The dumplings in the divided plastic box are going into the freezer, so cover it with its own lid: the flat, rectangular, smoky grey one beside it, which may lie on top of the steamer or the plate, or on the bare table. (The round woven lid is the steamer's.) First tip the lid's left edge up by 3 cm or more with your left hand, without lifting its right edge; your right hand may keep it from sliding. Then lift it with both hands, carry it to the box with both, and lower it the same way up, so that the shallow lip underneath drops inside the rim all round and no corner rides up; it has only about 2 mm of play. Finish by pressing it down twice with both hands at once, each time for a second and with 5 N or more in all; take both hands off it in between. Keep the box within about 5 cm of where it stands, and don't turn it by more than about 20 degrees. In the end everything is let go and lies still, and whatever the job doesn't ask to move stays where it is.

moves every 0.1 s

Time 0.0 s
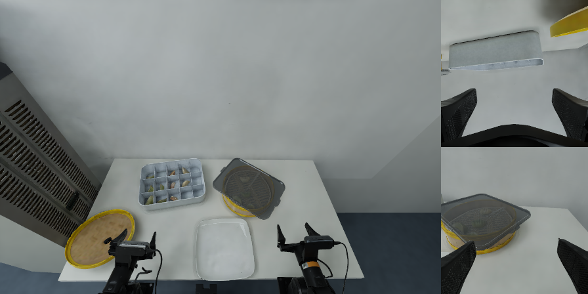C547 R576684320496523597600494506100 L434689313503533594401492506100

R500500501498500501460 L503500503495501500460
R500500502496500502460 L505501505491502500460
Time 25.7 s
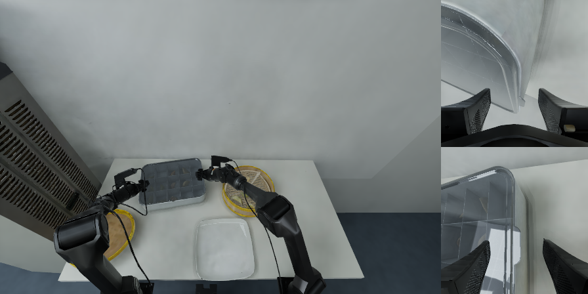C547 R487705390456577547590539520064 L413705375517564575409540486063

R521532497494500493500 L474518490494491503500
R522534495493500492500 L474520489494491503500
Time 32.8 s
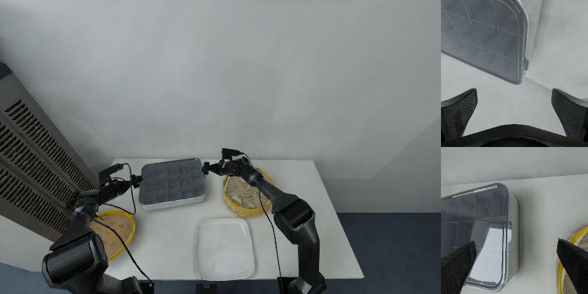C547 R500688385457577546590539520099 L409686366519564575411543486099

R514470489503500503500 L483481482501495502500
R511472492504501503500 L484487484501494502500
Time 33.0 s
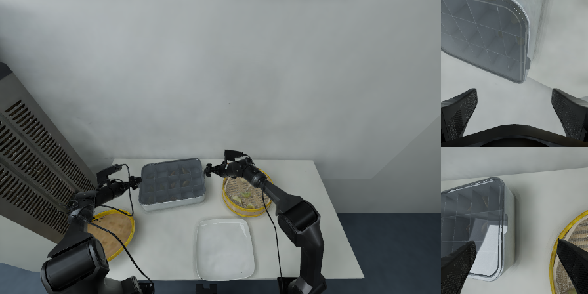C547 R502688382457579545590538519099 L410684363520564574411543488099

R509472494504501503500 L484490486501494502500
R508473494504501503500 L483491487501494502500
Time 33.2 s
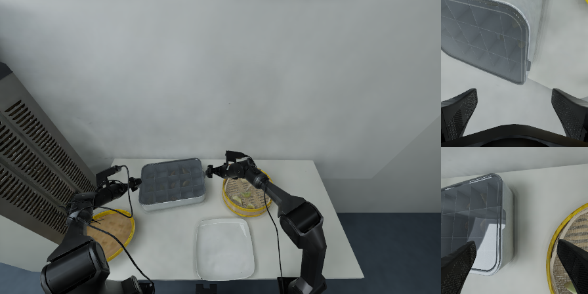C547 R504688381458579544591538519099 L410683361521565573410543488099

R507473496505501503500 L483492489501493502500
R507474498505501503500 L483492490502493502500
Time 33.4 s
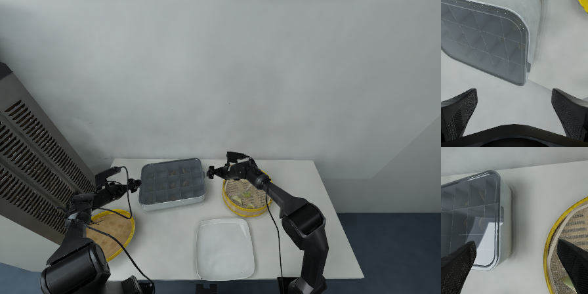C547 R505688379458580543591538519099 L411683359522565573410543488099

R506474499505501504500 L483492491502493502500
R506474499505500504500 L483492492502493502500
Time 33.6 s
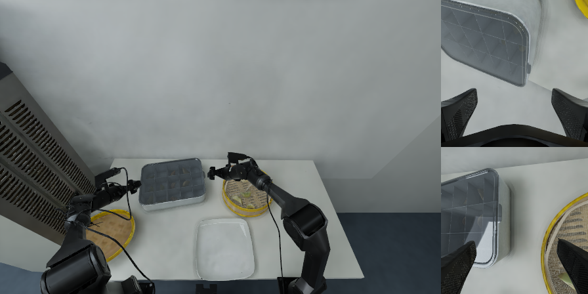C547 R506688378458580542591537519099 L411683358522565572410543489099

R505474498505500504500 L483492492502493502500
R503474500505501504500 L482492495502493502500
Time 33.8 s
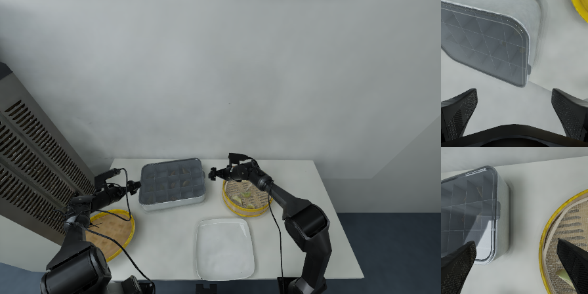C547 R507688377458581542591537519099 L411682356523566572410543489099

R501473503506501504500 L482493497502493502500
R500473505506501504500 L482493499503492502500
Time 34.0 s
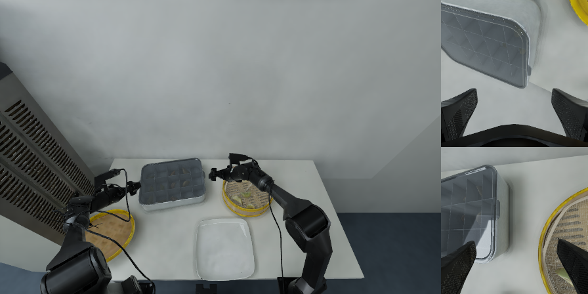C547 R507688377458581542591537519099 L411683356523566572410543489099

R500473505506501504500 L481492500503492502500
R500473505506501504500 L481492500503492502500
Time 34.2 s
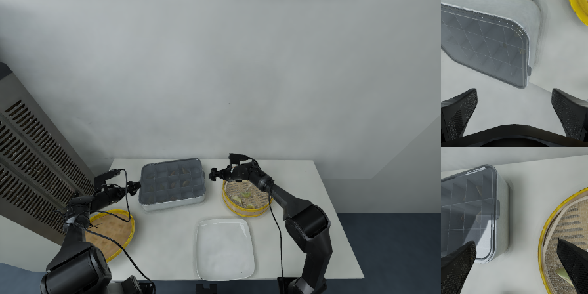C547 R507687377458581542591537519099 L411682356523566572410543489099

R500473505506501504500 L481492501503492502500
R499477505505501504500 L485494501503493502500
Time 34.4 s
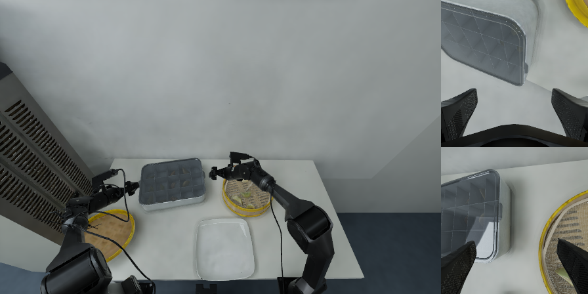C547 R508684377457579544590538519099 L409682355521565573410543487099

R498484504504501503500 L489496501502495501500
R498491503502501502500 L493497501501497501500
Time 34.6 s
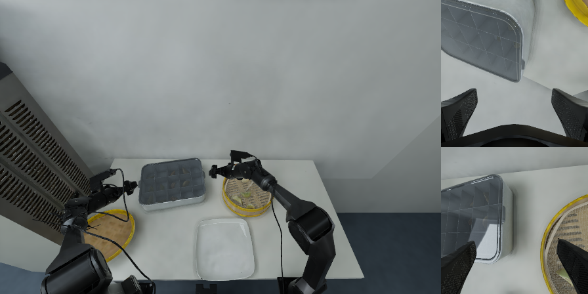C547 R508682377456578545590539520099 L408681356518565574410542486099

R499496503 L497499501
R499498502
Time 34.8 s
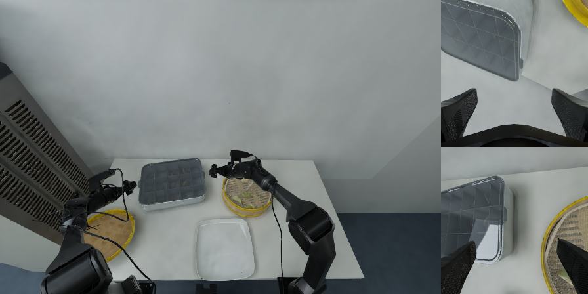C547 R507681378456578545590539520099 L407681356518565574411542485099

hold
hold
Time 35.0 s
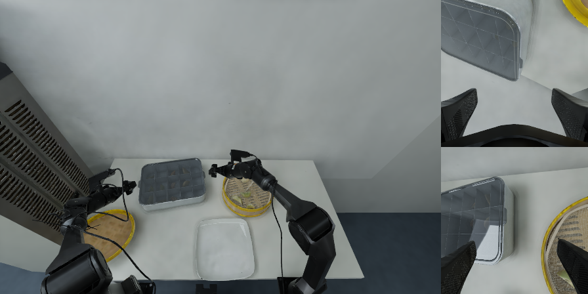C547 R507681378456577546590539520099 L407681356517565574411542484099

hold
hold
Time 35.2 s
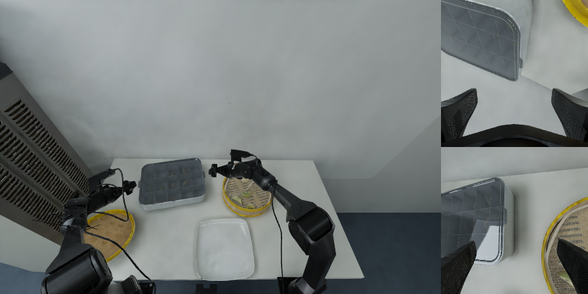C547 R507681378456577546590540520099 L407681356517565574411542484099

hold
hold
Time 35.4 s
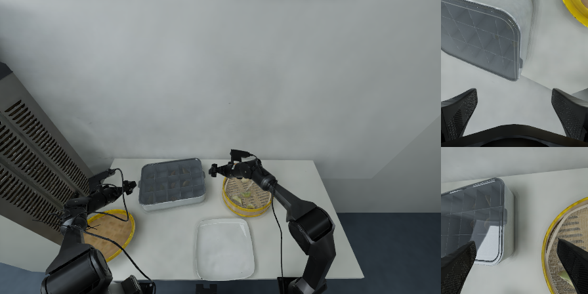C547 R507681378456577546590540519099 L407681356517565574411542484099

hold
hold
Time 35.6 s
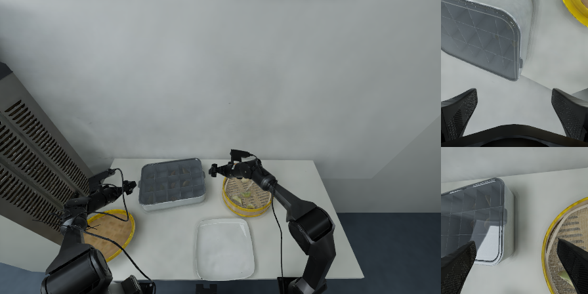C547 R507681378456577546590540519099 L407681356517565574411542484099

hold
hold
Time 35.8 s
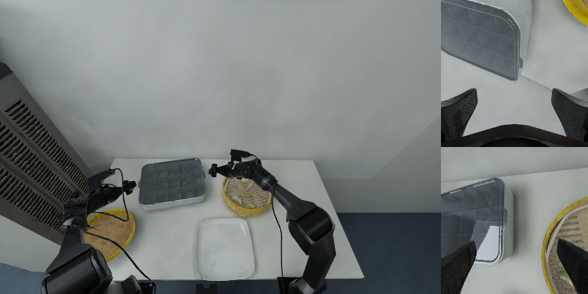C547 R507681378456577546590540519099 L407681356517565574411542484099

hold
hold
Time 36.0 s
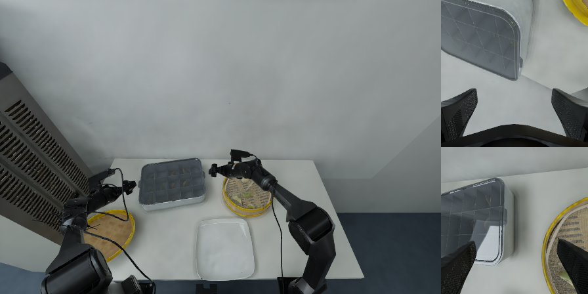C547 R507681378456577546590540519099 L407681356517565574411542484099

hold
hold
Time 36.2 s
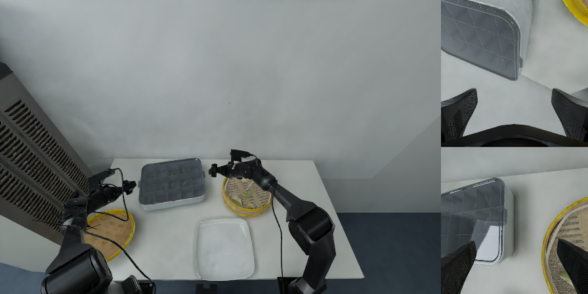C547 R507681378456577546590540519099 L407681356517565574411542484099

hold
hold
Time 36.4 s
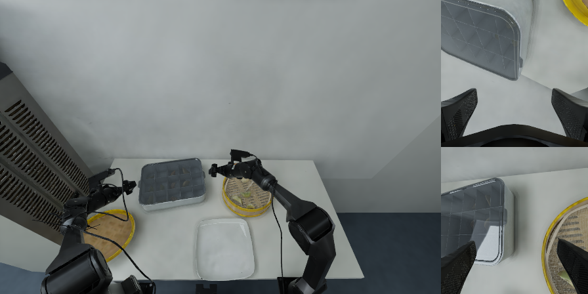C547 R507681378456577546590540519099 L407681356517565574411542484099

done
